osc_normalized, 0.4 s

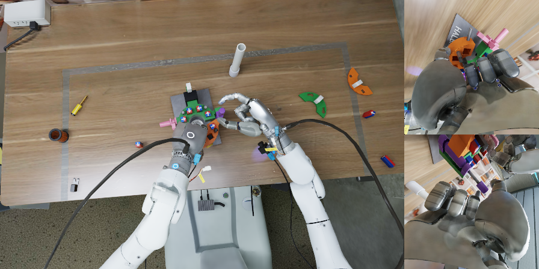R 520 -46 176, 18 95 -23, -98 18 -3, 36, tips -57 -137 237, -55 -182 235, -27 -142 136, -6 -143 132, 16 -145 128. L 449 27 87, 2 0 -100, 100 -8 2, 32, tips -49 148 227, -49 191 228, -21 153 128, -1 156 123, 20 157 118. Camera 347 29 888, 16 -2 -99, -11 -99 0

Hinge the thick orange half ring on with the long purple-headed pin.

[-0.004, 0.013, 0.092, 0.000, 0.000, 0.000, 0.17, 0.000, 0.000, 0.000, 0.000, 0.000, 0.000, 0.000, 0.000, 0.000, 0.000, 0.000, 0.000, 0.000, 0.000, 0.000, 0.000, 0.000, 0.000, 0.001, -0.004, 0.003, 0.60, 0.000, 0.000, 0.000, 0.000, 0.000, 0.000, 0.000, 0.000, 0.000, 0.000, 0.000, 0.000, 0.000, 0.000, 0.000]
